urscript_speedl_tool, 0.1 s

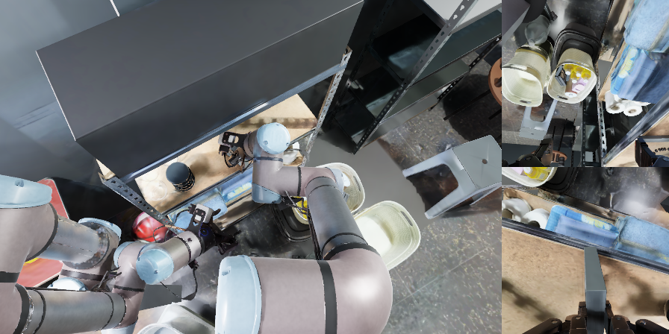R -41 947 421, -32 90 29, -67 0 -74, 20. L -67 965 192, 53 69 49, -68 0 74, 88. Camera 1057, 0 93 36, 100 0 0

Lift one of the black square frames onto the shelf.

speedl(in_tool([0.000, 0.000, 0.000, 0.00, 0.00, 0.00]), a=5) # right
rq_move(239) # right
speedl(in_tool([0.000, 0.000, 0.000, 0.00, 0.00, 0.00]), a=5) # left
rq_move(1) # left
